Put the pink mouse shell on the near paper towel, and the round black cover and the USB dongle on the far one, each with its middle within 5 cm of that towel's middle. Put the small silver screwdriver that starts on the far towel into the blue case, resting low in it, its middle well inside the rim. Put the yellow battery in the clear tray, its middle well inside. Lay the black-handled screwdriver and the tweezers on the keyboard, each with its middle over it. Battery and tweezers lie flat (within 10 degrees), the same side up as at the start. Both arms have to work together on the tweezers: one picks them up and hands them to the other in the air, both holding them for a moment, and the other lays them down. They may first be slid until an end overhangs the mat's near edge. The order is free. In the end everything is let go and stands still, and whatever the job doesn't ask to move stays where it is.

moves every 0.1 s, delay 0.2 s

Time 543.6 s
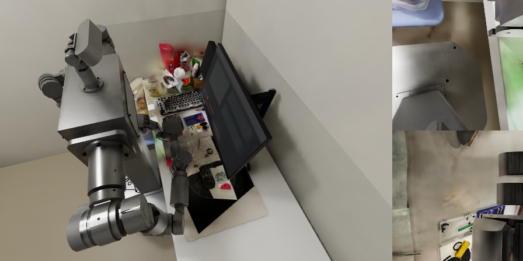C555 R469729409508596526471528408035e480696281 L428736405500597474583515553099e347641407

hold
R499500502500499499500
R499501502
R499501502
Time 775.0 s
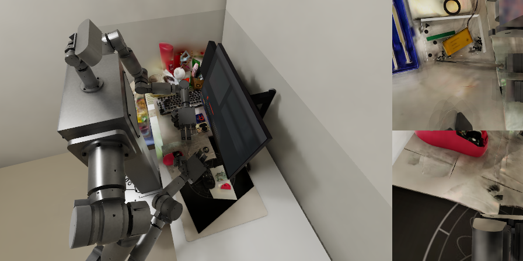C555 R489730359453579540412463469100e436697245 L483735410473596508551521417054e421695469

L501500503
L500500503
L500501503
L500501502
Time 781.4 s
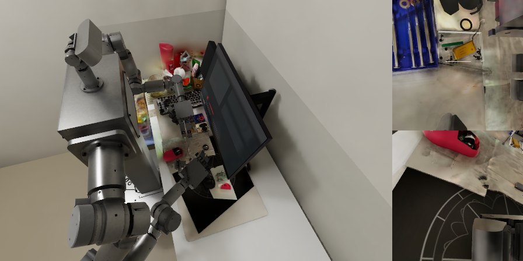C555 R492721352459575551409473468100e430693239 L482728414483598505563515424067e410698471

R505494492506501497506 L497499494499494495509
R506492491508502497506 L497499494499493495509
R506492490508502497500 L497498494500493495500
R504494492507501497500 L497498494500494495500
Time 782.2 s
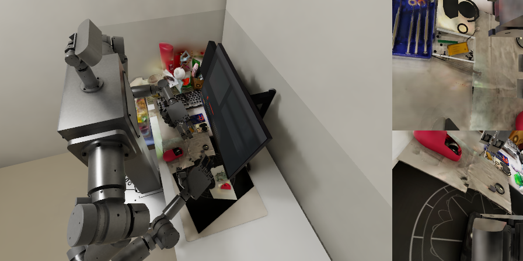C555 R496715345468566568406489466107e419690243 L480727410499600503578503438082e390701463

R505493492507501498500 L497498494499494495509
R506492491508502497500 L497498493500493495509
R506492491508502497500 L497498494500493495505
R505492492507501497500 L497499494499494495500
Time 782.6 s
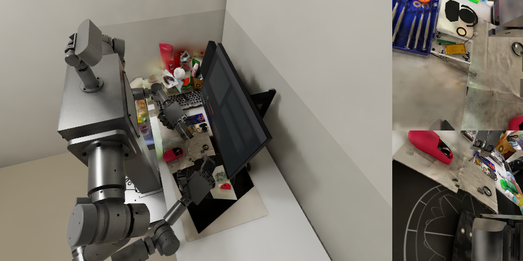C555 R498712341471559576406496467109e417690246 L479726408507600503584496446090e381699457

R502496496504500498500 L498499496499497498500
R502497496504501499500e497502510 L498499497499497499512
R504495495505501498500e497502513 L498500497500496497511
R504495494505501498500 L497500495499496496505
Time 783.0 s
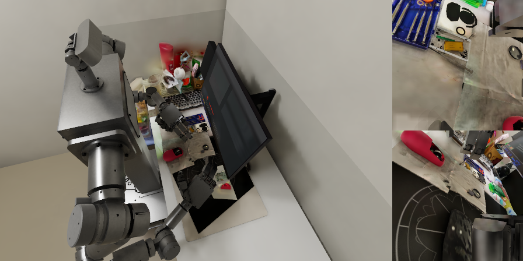C555 R500710338474553581405502468109e416691249 L478726406512599503587491452095e374697451

R503495495504501498500 L498500495499496497500
R503495495504501498500 L498500496499496498500
R503496496504500499500 L498500497499497498500
R503497496503500499500 L498500497499497498500
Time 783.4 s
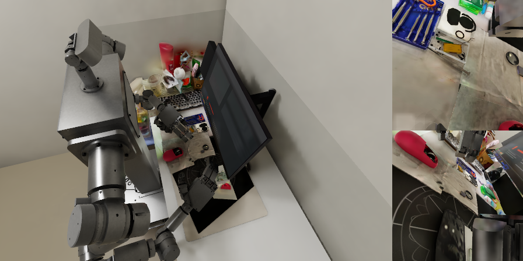C555 R501708336477548585405507470109e416691253 L478725405518598504589486457102e369695447

R502498498e497501512 L498501498
Re495500512 L498503498
L498503499
L498502499500499499500
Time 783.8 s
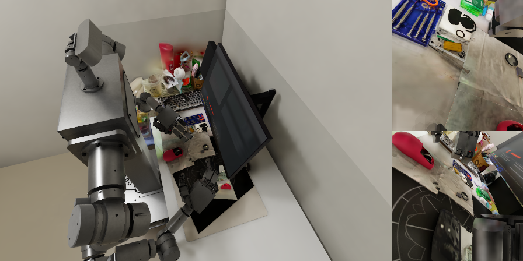C555 R502707335477545586405508471109e416692255 L477726404520598504590483460102e366693444

L499502499e498497493
L499503499
L499502499
L499502499
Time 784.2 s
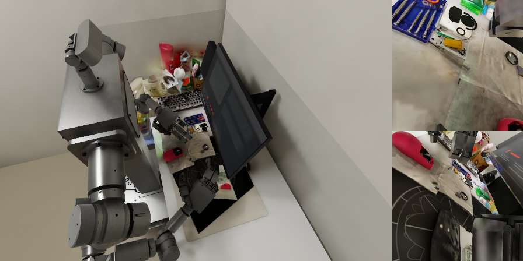C555 R502707335477545586405508471109e416692256 L476727403521598504590482461102e366692443

L499501499
L499501499500499499500
Re498500505 L499502499
Re498500506 L499502499
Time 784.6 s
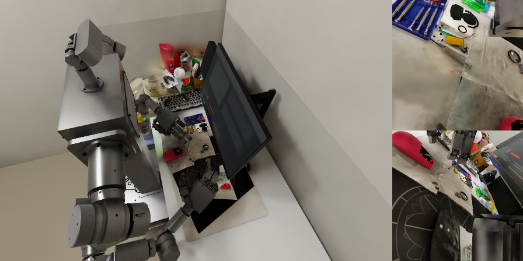C555 R502707335477545586405508471109e416692256 L476728403521598504590483461102e365692442

L499501499
L499501499
L499502499
L499502499499499500500
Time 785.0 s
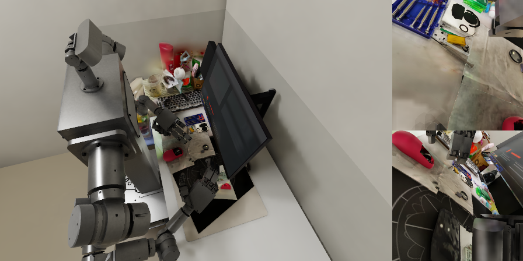C555 R502707335477545586405509471109e415692258 L475729403522598505591482462102e365691442

L499501500
hold
hold
hold
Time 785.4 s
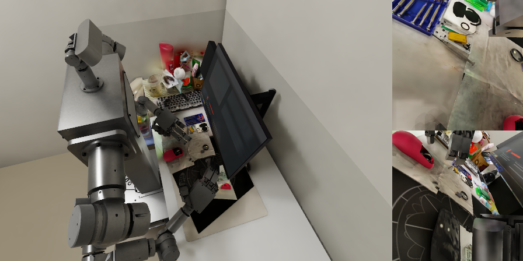C555 R502707335477545586405509471109e415692258 L475730403522598504591482463102e364691441

hold
L497503503
L495506507
L497504505
L499504501
L499505500
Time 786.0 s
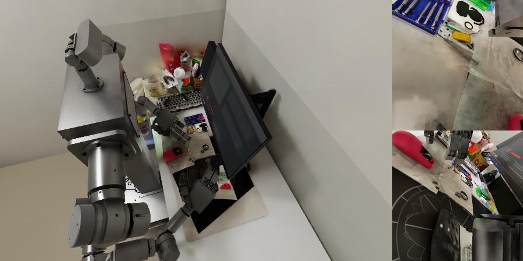C555 R502707335478545586405509471109e415692258 L474731404522598504591481463102e364691442

L502503497
L505501494
L505500494
L504500495
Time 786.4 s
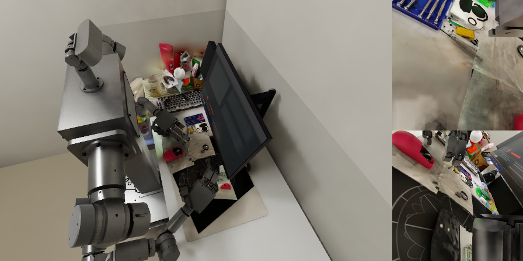C555 R502707335478545586405509471109e415692258 L473733404521598504591482463102e364691442

L504500495
L504500496
L504499496
L503500496
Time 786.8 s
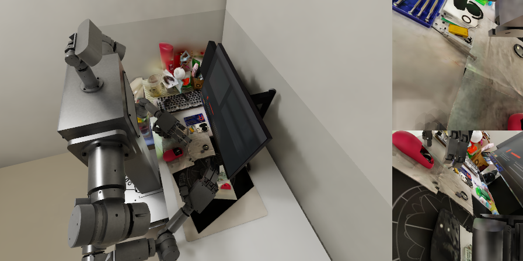C555 R502707335477545586405509471109e415692258 L475733401521598504591482463102e365691440

L503500496
L503500497
L502500497
L502500498
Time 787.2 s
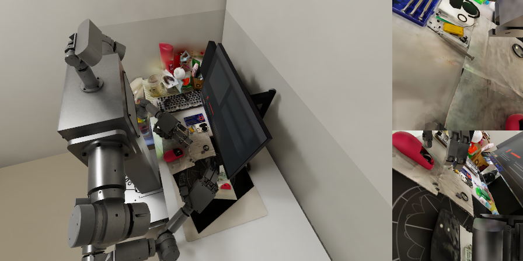C555 R502707335478545586405509471109e415692258 L476733400521598504591482463102e367691439

L502499498
L502499498
L502500498
L502500498
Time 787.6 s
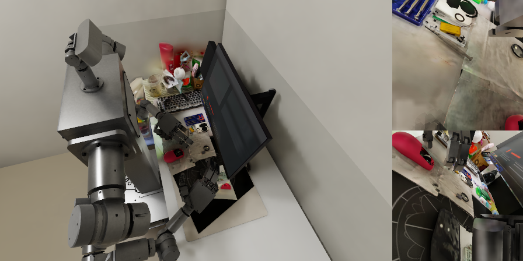C555 R502707335478545586405509471109e415692258 L477733399521598504591482463102e367691438

L501500498
L501500499
L502500498
L502500498
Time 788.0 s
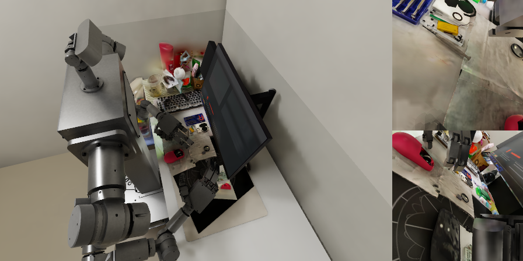C555 R502707335478545586405509471109e415692258 L478733398521598504591482463102e368691438

L501500498
L501500498
L502500498
L502499498
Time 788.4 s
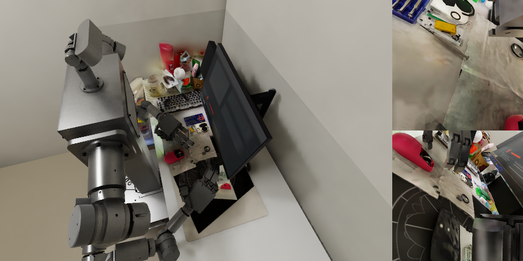C555 R502707335478545586405509471109e415692258 L478733397521598504591482463103e368691437

hold
hold
hold
hold
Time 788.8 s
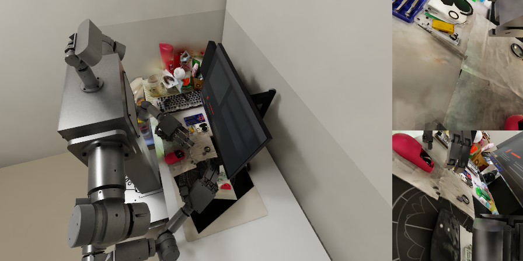C555 R502707335478545586405509471109e415692258 L479733396521598504591482463103e369691437

L502500498
L503500495
L503500495
L503500495
L503500496
L503500496
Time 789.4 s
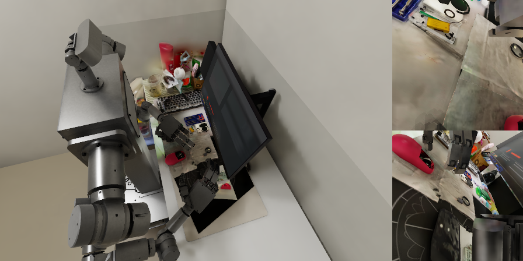C555 R502707335478545586405509471110e415692258 L480733395521598504591482463103e370691436

L502500496
L502500497
L502500497
L502500497
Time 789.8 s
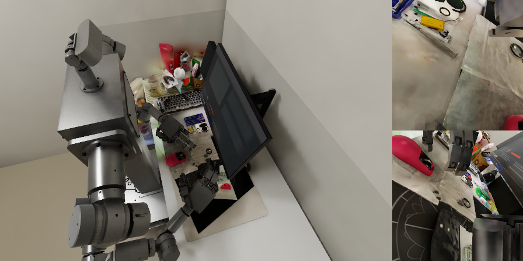C555 R502707335478545586405509471110e415692258 L481733393521598504591482463103e371691435

L501500498
L501500498
L501500498
L501500498
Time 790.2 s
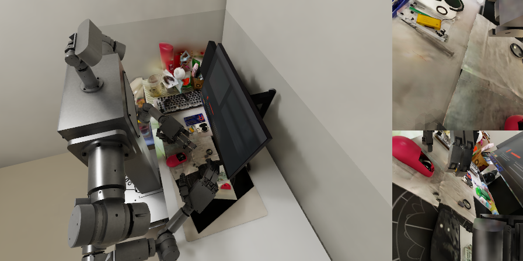C555 R502707335478545586405509471110e415692258 L482733392521598504591482463103e371691434

L501500498
L501500498
L501500498
L502500498
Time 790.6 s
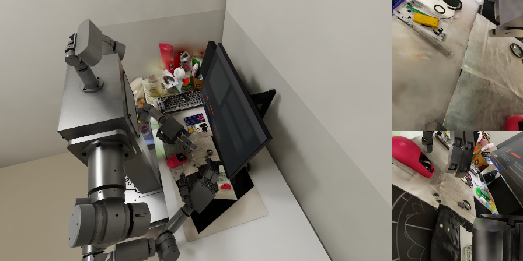C555 R502707335478545586405509471110e415692258 L482733391521598504591482463103e372691434

L502500498
L501500498
L501500498
L501500498
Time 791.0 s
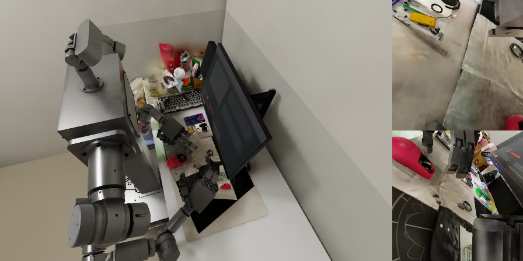C555 R502707335478545586405509471110e415692258 L483733390521598504591482463103e372691433

hold
hold
hold
hold
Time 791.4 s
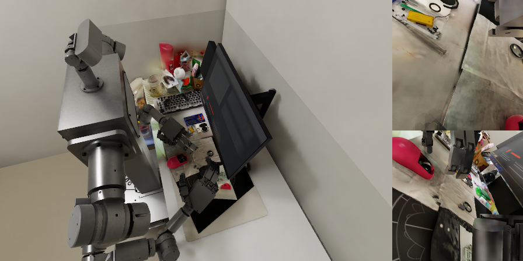C555 R502707335478545586405509471110e415692258 L483733390521598504591482463103e373691433

L500499502
L499497504
L498493504499499501500
L498489504499498502500
L498487504499498502500
L499490503
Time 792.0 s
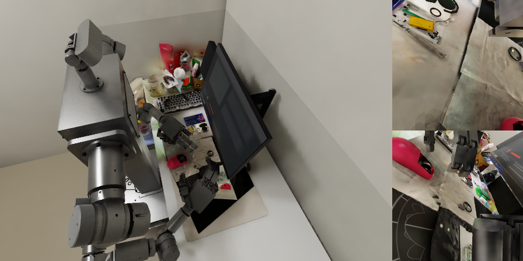C555 R502707335478545586405509471110e415692258 L483730391520598503592482464103e372691433

L497494505495496505500
L495496508491492510500
L495497509491490511495
L495498509492490511495
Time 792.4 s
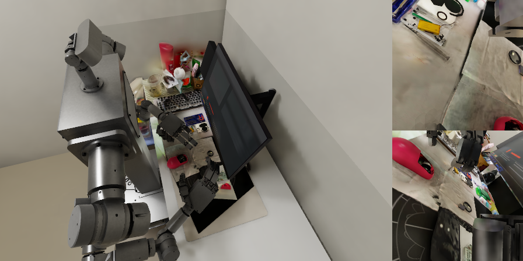C555 R502707335478545586405509471110e415692258 L482726392513599498594487469103e369689432

L495499508491491511500
L495499508491491510500
L495499509492490510500
L496499508492491510500
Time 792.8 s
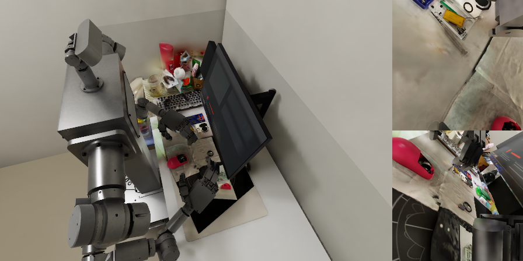C555 R502707335478545586405509471110e415692258 L479726396498599485599500484097e366686428

L497500505495495507500
L497500505496495506488
L497499505494493507488
L497500505494494507506
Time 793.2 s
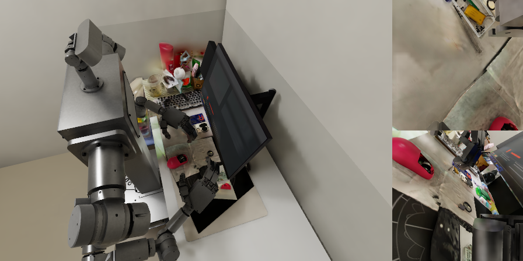C555 R502707335478545586405509471110e415692258 L478725399487596475599512494090e365683424

L497500505495495506500
L498500505495494506500
L498500504495494506500
L498500504496496505500
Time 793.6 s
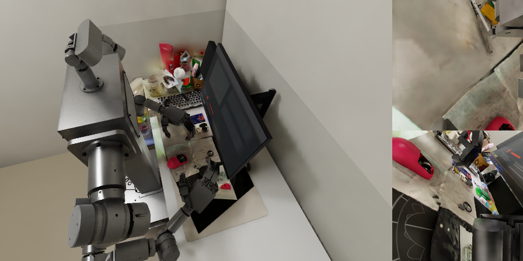C555 R502707335478545586405509471110e415692258 L477725401480592465598522502084e365680420

L499502503498497503500
L500503501499497502500
L500503500499498501500
L501503500499498501500
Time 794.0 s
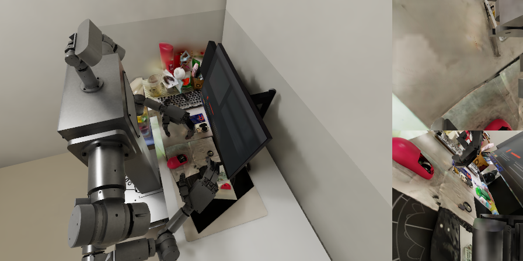C555 R502707335478545586405509471110e415692258 L476725402477589460596528507084e365678418

L501502500e502496494
L500502500499498501500
L500502500
L500502501499498501500
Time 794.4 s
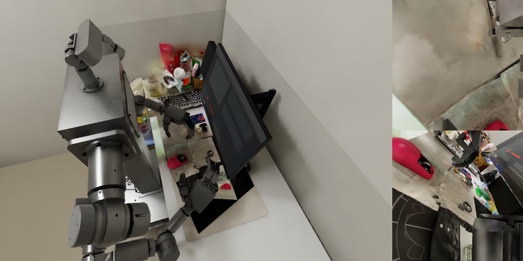C555 R502707335478545586405509471110e415692258 L477726402477588458595529509084e365677416

L501502501
L501502500499498501500
L500502500
L500502500499498501500
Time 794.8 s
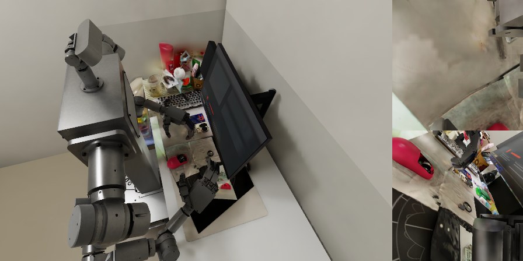C555 R502707335478545586405509471110e415692258 L477727403477587456594531511084e366676415

L500503500
L500503500499498501500
hold
hold
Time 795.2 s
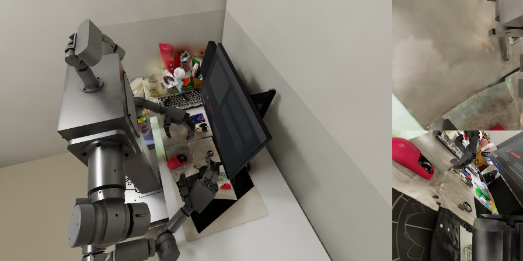C555 R502707335478545586405509471110e415692258 L477728403477586455594532513084e366675414

hold
hold
L500503500
L500506500
L500507500
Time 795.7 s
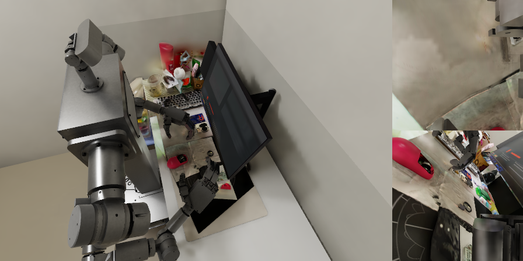C555 R502707335478545586405509471110e415692258 L477729403477586454593533514084e366675414

L500507500
L496504500
L492500500500501500500
L493499500
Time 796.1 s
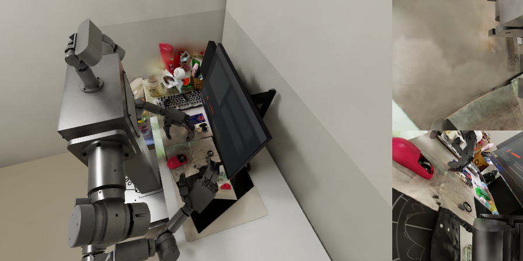C555 R502707335478545586405509471110e415692258 L476731402477586454593533514084e366676414

L493500500
L493500500500501500500
L493500500
L495500500
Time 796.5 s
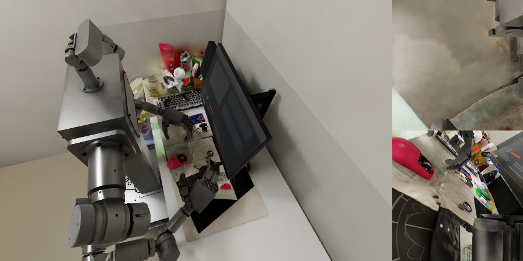C555 R502707335478545586405509471110e415692258 L474732402477586454594533513084e364675415

L495500500
L495500500
L496500500500501500500
L497500499
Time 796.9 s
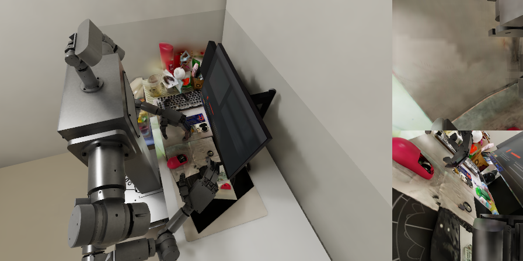C555 R502707335478545586405509471110e415692258 L471732403476586454594533513084e362674416

L497500500
L497500500
L498500500
L498500500
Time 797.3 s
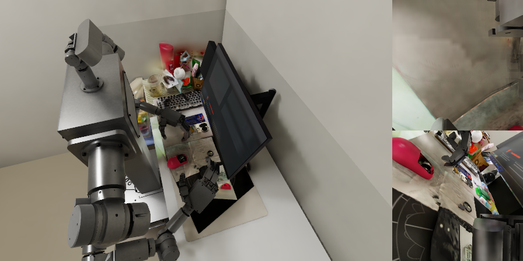C555 R502707335478545586405509471110e415692258 L470732402476586454594533512084e361674416

L497500500
L497500500
L498500500500501500500
L498500500
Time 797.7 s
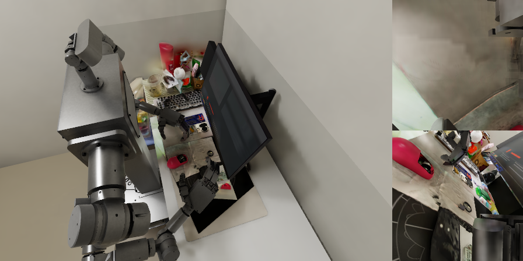C555 R502707335478545586405509471110e415692258 L469732403476586454594533512084e360674417

L497500500
L497500500
L498500500
L498500500
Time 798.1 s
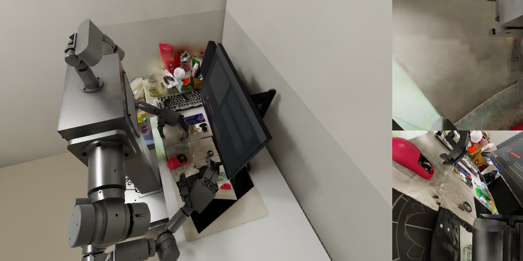C555 R502707335478545586405509471110e415692258 L468732402475586454594533511084e359674417

L497500500
hold
hold
hold
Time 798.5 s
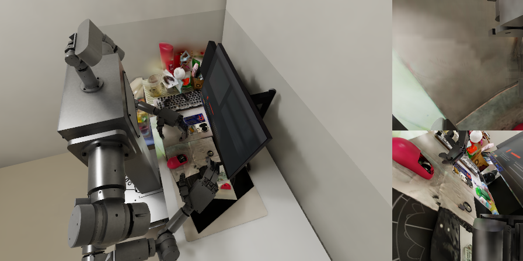C555 R502707335478545586405509471110e415692258 L467732403475586455594533511084e358673417

hold
L504499502501501500500
L507498504502501499500
L506500509505501498500
L503503512507502498500
L501503509505502499500
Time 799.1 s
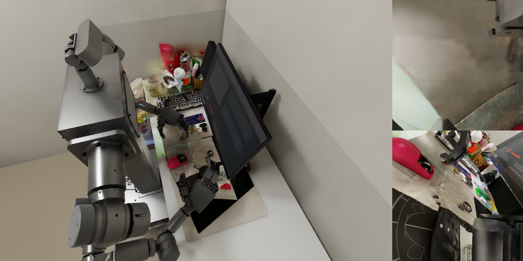C555 R502707335478545586405509471110e415692258 L468731404476587457594532511084e359674418

L500502509505501498500
L501503512507501497500
L501502508504501499500
L494501502
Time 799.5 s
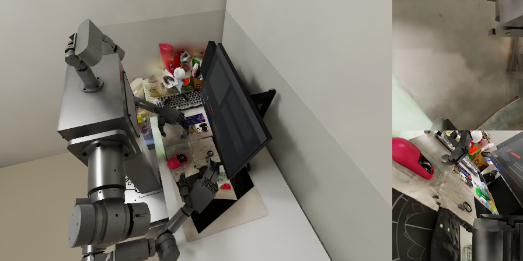C555 R502707335478545586405509471110e415692258 L469733408477591465595528511084e359676419

L488500501501499500500
L489500500
L489500499
L487501500499499500500
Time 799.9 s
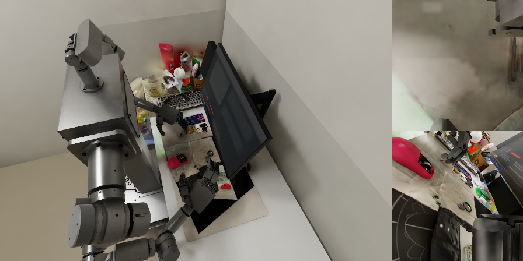C555 R502707335478545586405509471110e415692258 L467733410478592469596527512085e357675420

L489501500
L490500500500499500500
L488500500
L489500500499499500500
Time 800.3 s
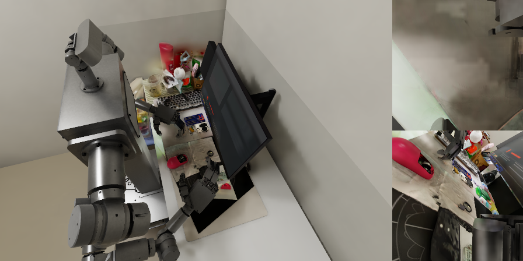C555 R502707335478545586405509471110e415692258 L462733410479592468595527513085e353672420

L491500500
L491500500500499500500
L491500500e495489495
L492500499500499501500
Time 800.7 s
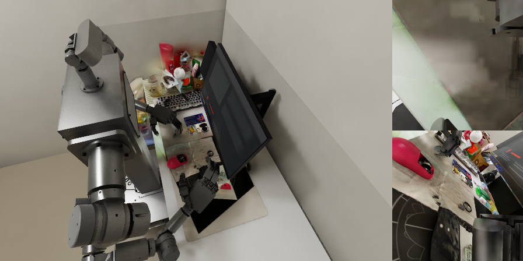C555 R502707335478545586405509471110e415692258 L457733410479592467595526515085e349668420

L493499499
L493500500500499500500
L494500500
L495500500
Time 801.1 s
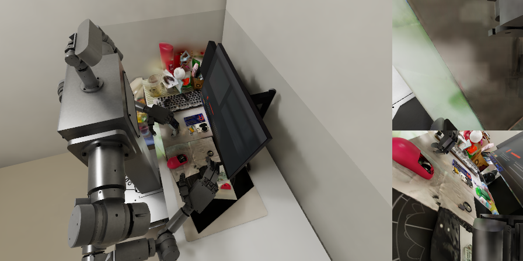C555 R502707335478545586405509471110e415692258 L454733410479592468595527516085e348665419

L495500500
L496500500500499500500
L497500500
L497500500
